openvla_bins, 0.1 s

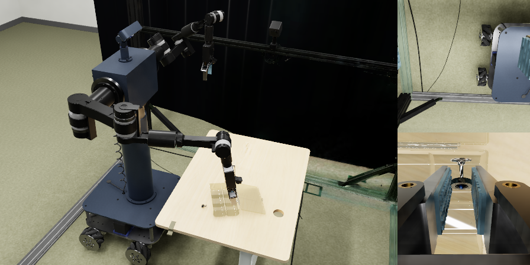R 154 301 1681, 17 81 56, 9 56 -83, 16. L 51 -329 2233, -2 84 55, -32 51 -80, 84. Camera 1278, 0 -83 -56

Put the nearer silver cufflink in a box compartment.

128 131 131 128 128 128 29 128 128 128 128 128 128 255
